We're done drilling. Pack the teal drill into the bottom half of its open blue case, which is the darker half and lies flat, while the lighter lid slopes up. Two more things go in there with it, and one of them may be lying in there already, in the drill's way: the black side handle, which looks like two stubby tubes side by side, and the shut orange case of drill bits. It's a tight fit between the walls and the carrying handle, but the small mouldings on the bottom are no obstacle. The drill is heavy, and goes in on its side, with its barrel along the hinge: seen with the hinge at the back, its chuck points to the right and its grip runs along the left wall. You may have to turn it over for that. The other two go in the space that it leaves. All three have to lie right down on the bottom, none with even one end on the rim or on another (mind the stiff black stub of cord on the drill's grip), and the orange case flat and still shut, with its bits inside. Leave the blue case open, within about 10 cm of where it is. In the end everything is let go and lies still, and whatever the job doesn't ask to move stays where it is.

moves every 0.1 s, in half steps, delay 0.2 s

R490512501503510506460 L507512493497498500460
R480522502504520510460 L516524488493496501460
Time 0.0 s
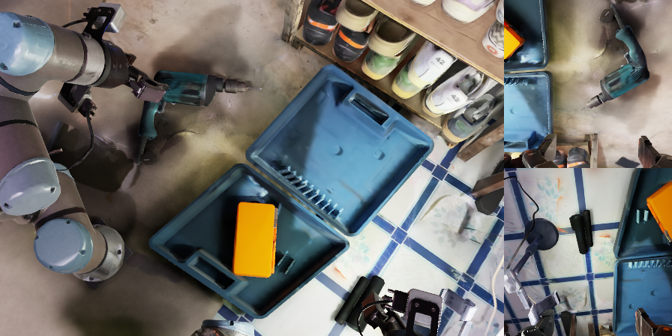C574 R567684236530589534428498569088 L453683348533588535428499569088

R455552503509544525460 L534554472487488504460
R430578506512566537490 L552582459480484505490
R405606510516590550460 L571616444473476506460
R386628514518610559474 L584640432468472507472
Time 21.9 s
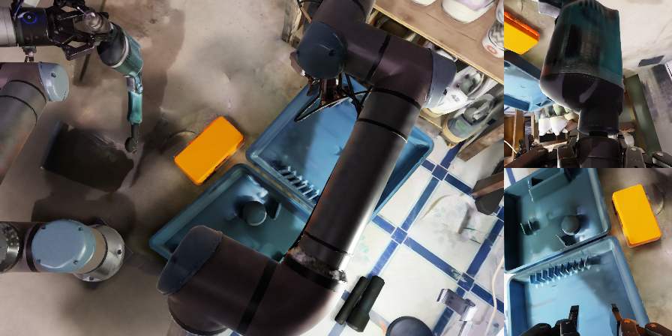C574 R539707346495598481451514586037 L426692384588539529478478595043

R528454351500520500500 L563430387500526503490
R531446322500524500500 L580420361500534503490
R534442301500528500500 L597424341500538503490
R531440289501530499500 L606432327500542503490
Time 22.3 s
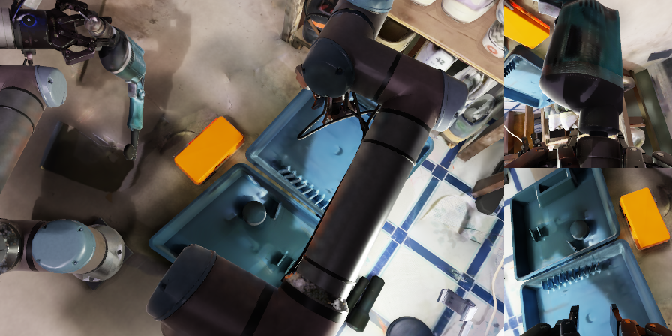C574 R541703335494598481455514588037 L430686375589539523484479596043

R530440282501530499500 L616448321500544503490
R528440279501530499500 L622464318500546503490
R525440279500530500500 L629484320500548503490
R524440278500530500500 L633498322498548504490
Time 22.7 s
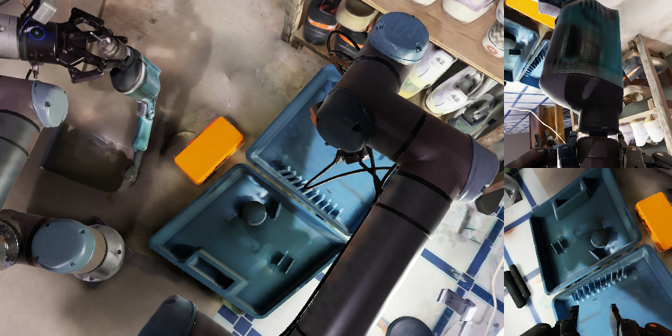C574 R545696310492598482466514593037 L443677356591540508501478598043

R519442276500530500500 L637516326498548504490
R517442276500532500500 L641528331501548504490
R514444276500532500500 L642546338501546504490
R512444277499532501500 L643562345501546504490
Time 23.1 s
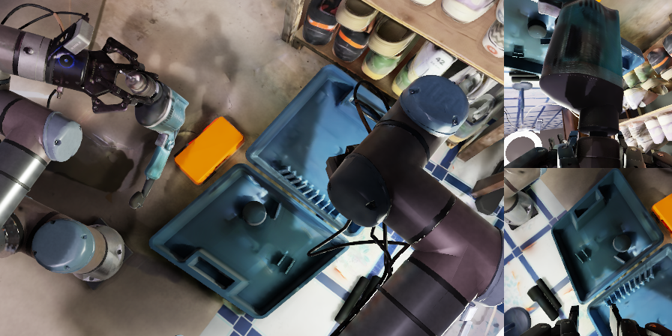C574 R548689287490598484477514596037 L457676337591541492518478596043

R510448287499530501500 L634574361500542503490
R507450298499528501500 L624584375500538503490
R503460336499524501500 L599578403500530503490
R500470368500518500500 L576568423500522503490
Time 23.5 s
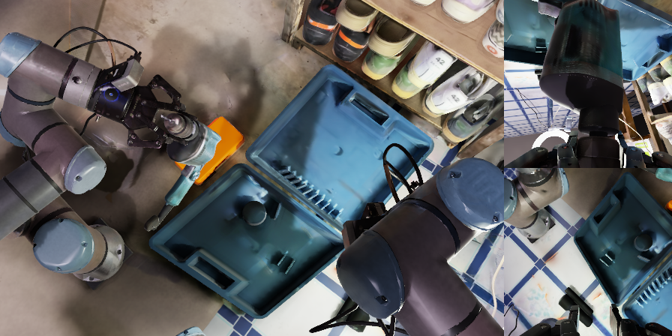C574 R551681257488598485491514599037 L476683316586543473539478589043

R499480412500512500500 L549548450500514503490
R499488448500508500500 L530532470500508500490
R499494472 L516518485
R498498486 L507510493
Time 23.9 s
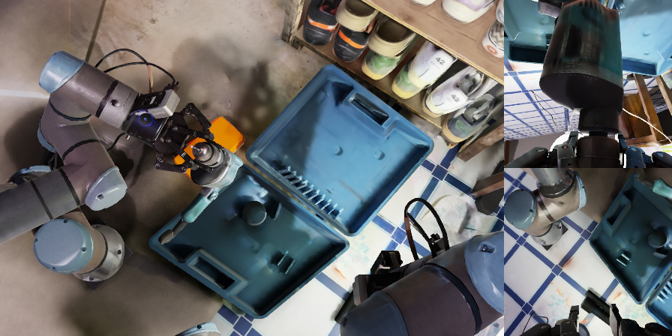C574 R551678241487598486499514599037 L486690307583544465548478585043

R499500493 L503506497
R499500496 L501504499
hold
hold
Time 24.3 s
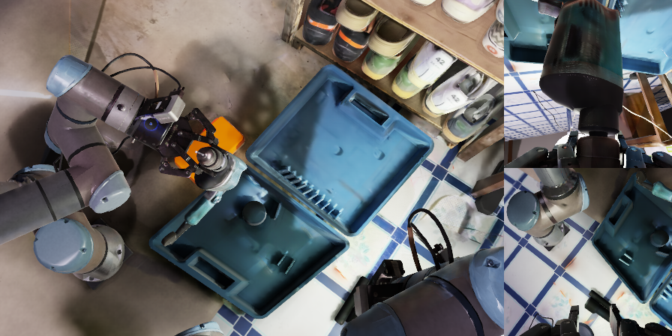C574 R551677238486598486501514599037 L488692305582543463549478584043

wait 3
L499512501
L497524500
L497550503501504499490
L496572504
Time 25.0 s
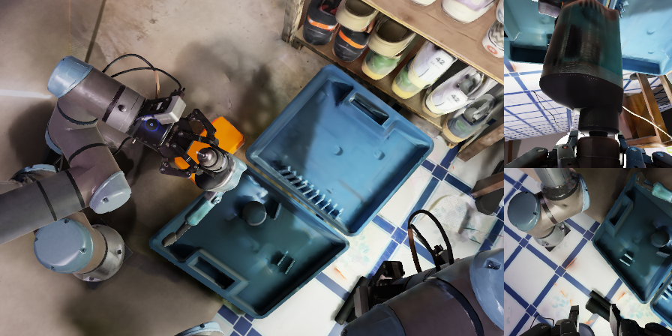C574 R551677237486598486501514599037 L488693305582543463549478584043

L501582507499504499490
L505586512
L515584516496502504490
L523580520494502508490
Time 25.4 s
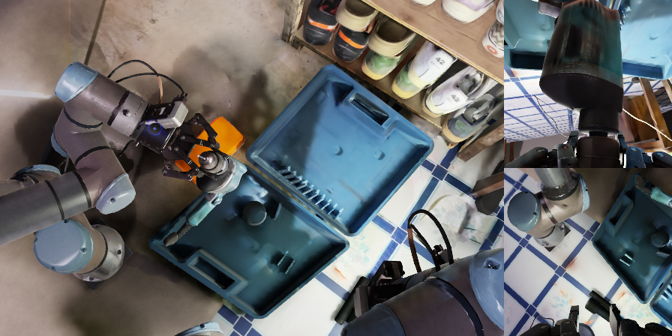C574 R551677237486598486501514599037 L488700305582543462550478584043

L534576523492500515490
L545574527490500519490
L558572523493500525490
L570568521494500529490
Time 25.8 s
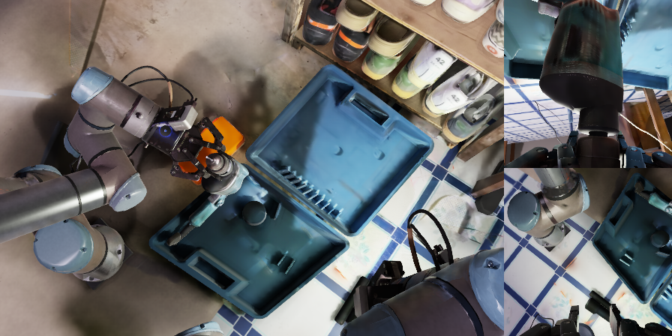C574 R551677237486598486501514599037 L490709307581544461551481584043

L583568506498498537490
L594566494501498540490
L604568472509500543490
L613566452516500545490
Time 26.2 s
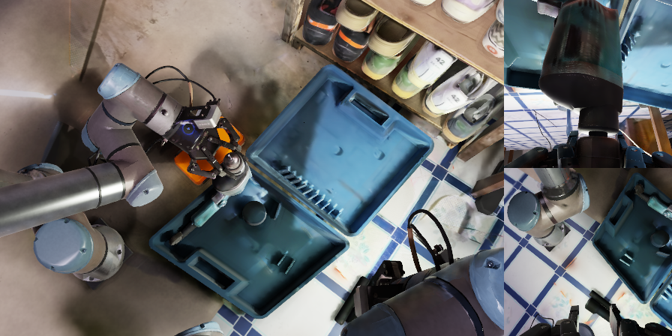C574 R551677237486598486501514599037 L497717310576551460553489584043

L618570434523502547490
L621574419530504548490
L617582409536504549490
L613588401540504548490
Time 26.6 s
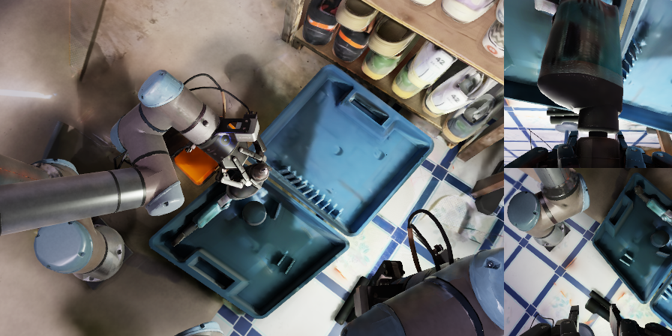C574 R551677237486598486501514599037 L511726305564568463554495584043

L607598401544504546490
L603606402546504545490
L593616409549504542490
L584622414550506541490
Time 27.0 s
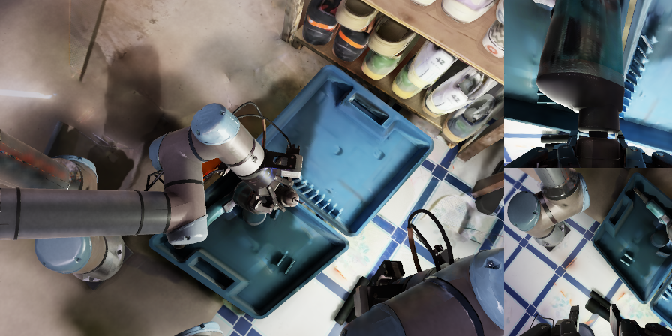C574 R551677237486598486501514599037 L525737294547584474556494582043

L572626425552504540490
L562626434553504538490
L548618446553504535490
L538608458553504533490
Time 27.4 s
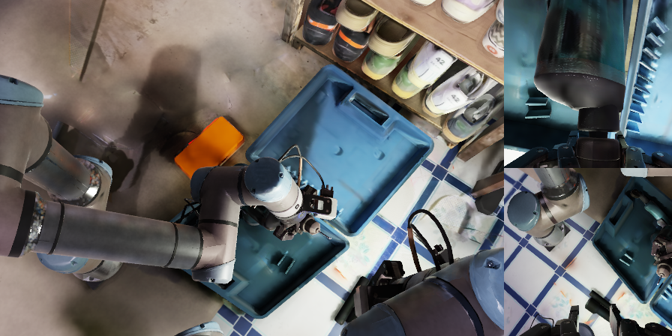C574 R551677237486598486501514599037 L535752284531595491559488580043

L526586472551504530490
L517568482548504527490
L496548504541504528490
L479532522537502526490
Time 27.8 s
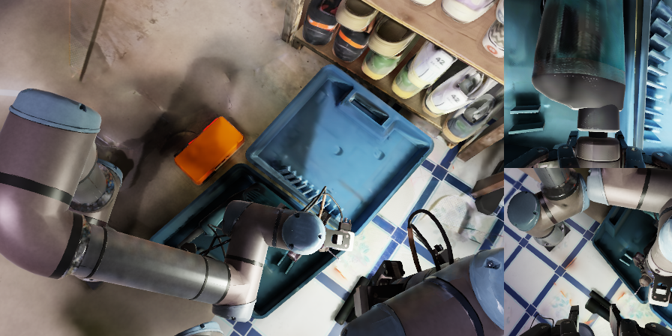C574 R551677237486598486501514599037 L541765278517598512563480575042

L458520540532500527490
L443516554530498527490
L446520554534496526490
L451528550537496523490
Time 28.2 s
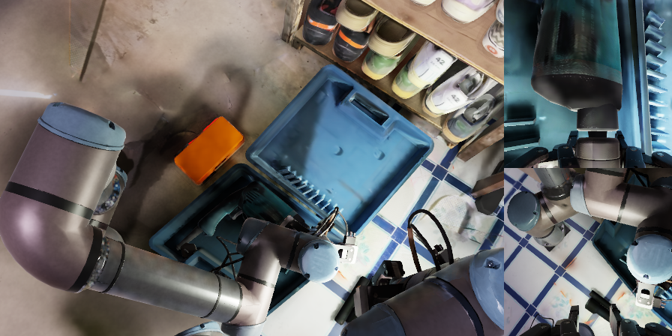C574 R551677237486598486501514599037 L540769279509596525565475571042

L467538538541494522490
L482546524544496519490
L489542515537498515490
L495536507532500512490
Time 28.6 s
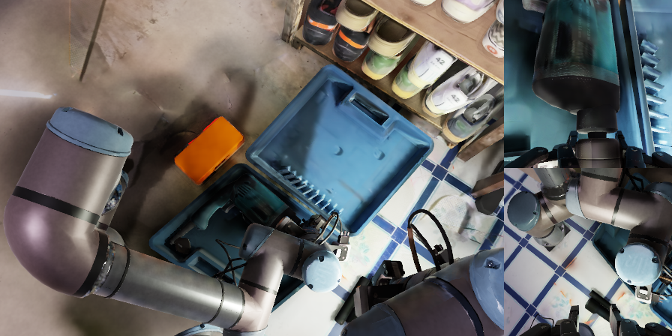C574 R551677237486598486501514599037 L534772285498592540567471569043

L496524501521502508490
L496514496512504505490
L496506496507504502490
L497500494
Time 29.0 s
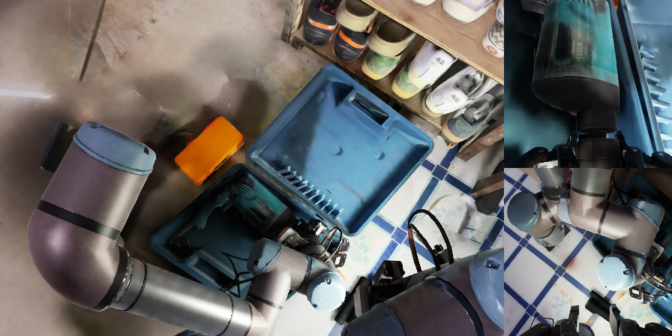C574 R551677237486598486501514599037 L533777286493585552568466565043

hold
hold
hold
hold
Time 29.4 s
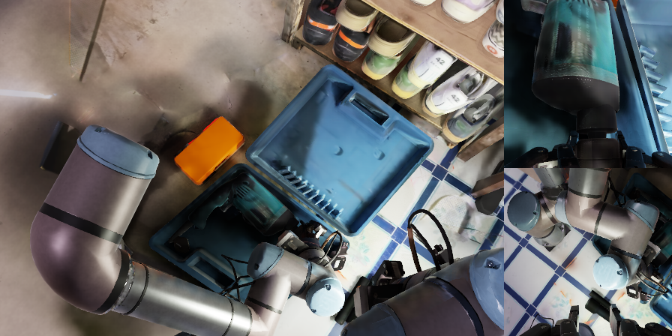C574 R551677237486598486501514599037 L533777285493584554569465563043

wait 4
R494504514500496500500 L500500503500500500514
R486508529500494500500 L500500503500500500509
R470522565501486499500 L500502503500500500509
R456534598501480499500 L499502501500500500509
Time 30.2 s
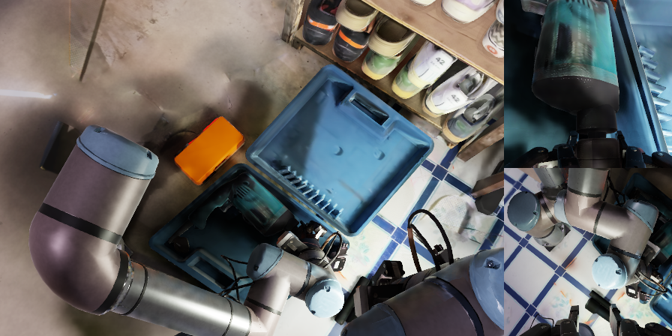C574 R551677238486598486501514599037 L533777285494584554569465563043

R439552633501474499500 L500494497500500500509
R426564660503470497500 L501488489
R418576675504468499500 L503464473
R412584684504466499500 L505442458
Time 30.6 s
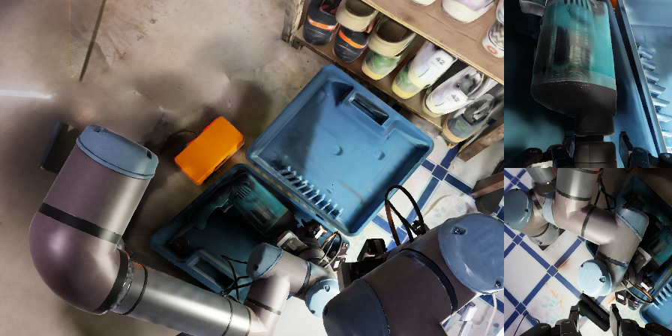C574 R546680248488598486493513599037 L533777285494584554569464563051

R409592686503466500500 L494422452496506504486
R409598686501464499500 L483408451493514507486
R409604686501466499500 L446418479482536516486
R409610683500466500500 L413432505475554523490
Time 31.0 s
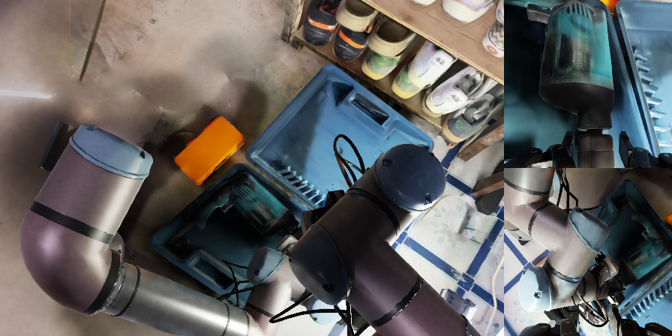C574 R537689269491599486480512597037 L533771281494584554570465563051

R411614682500466500500 L372456543469576531492
R411618679500468500500 L340476571464592535500
R412620678500468500500 L321490591464604535500
R414624677500468500500 L307498603463610533500
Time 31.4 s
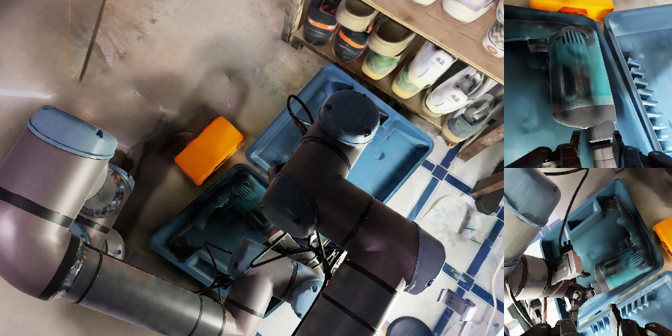C574 R526702291493599485466512593037 L524762281496588547584477550037

R415628675500470500500 L301504608467612529500
R415630672500470500500 L300506609469612525500
R418634670497470500500 L298506611472610523500
R417638668497470500500 L298506611473608518500
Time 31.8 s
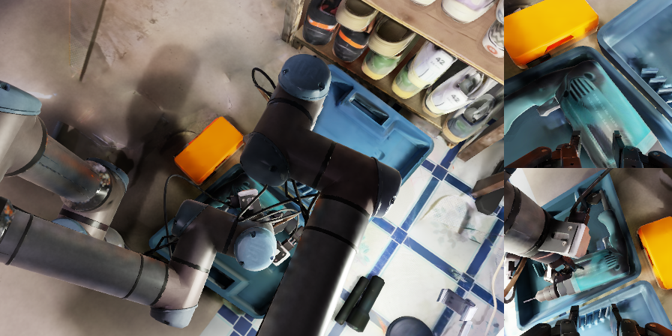C574 R516717313495599484454512588037 L501761294501594534599495511037

R420640666497472500500 L300506609478606514500
R420644663497472500500 L300506609480604510500
R422648659497472500500 L318516599483594508500
R423652657497474500500 L335526589484586503500
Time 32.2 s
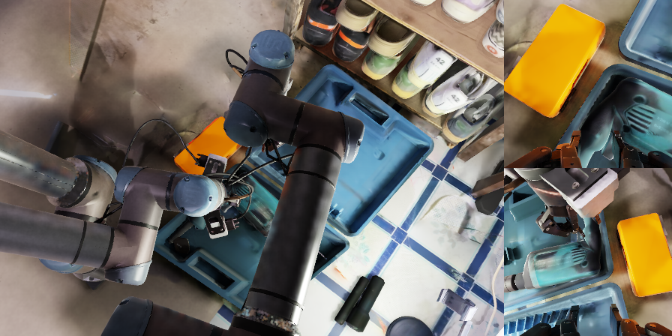C574 R507732333497598483444513582037 L477761308505598522594503466037

R431652639497476500500 L375544567489564502500
R439650624497480500500 L408558547492548500500
R454640592497484500500 L445558528496530498500
R465628566499488501500 L468554515497516500500
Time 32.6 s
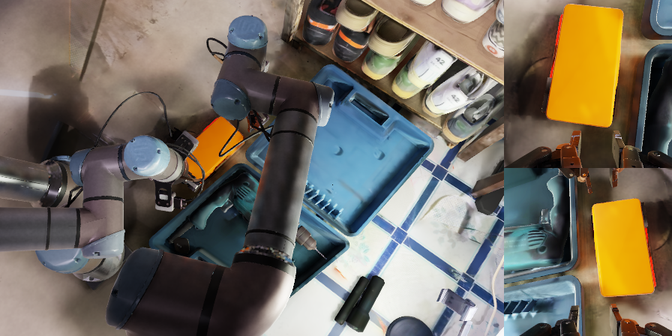C574 R499748349499598481436513576037 L458763318508599513578502437037

R478602541499492501500 L484540506497508500500
R486580523 L493526504
R492554512 L497514500
R495534507 L500508500
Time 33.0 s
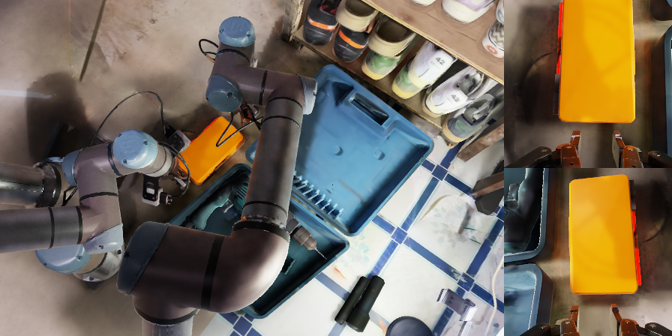C574 R494765360500598480432514572037 L452770322510599510570500428037

R497520503
R497512500
R497508500
R497506500
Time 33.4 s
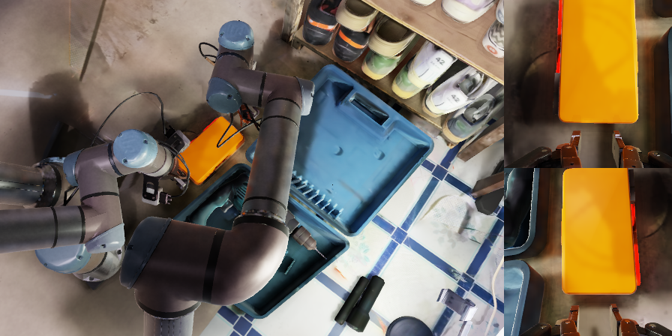C574 R493769362499598480431514571037 L451771322510599510570500428037

R497506500
R499504499
hold
hold
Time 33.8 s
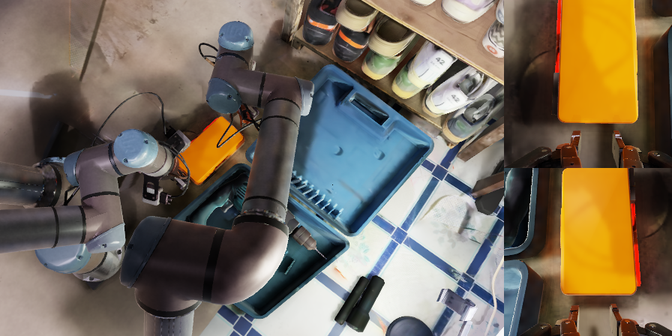C574 R493770362499598480431514571037 L452772322510599509570500428037

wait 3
R501508501 L499508499
R500518503 L497518497
R500538503 L497540497
R500558503501498499500 L496558498501498499500
